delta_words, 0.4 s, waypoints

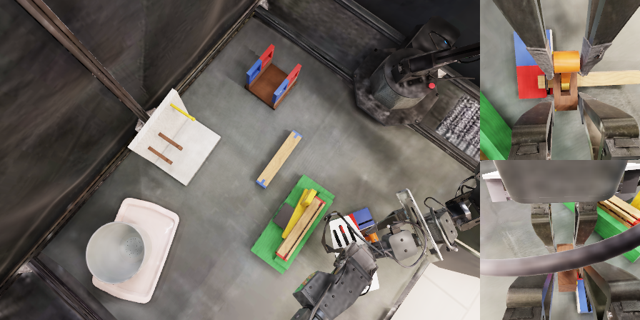R 292 696 -46, -85 41 -34, -37 0 93, 17. L 253 736 -61, 34 93 13, 35 0 -94, 24. Camera 766, 0 98 18, 100 0 0

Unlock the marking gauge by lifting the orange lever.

R left 6 up 9 near 6 tipnear 1 close 17 L left 4 down 18 near 7 tipnear 1 tipleft 2 close 24
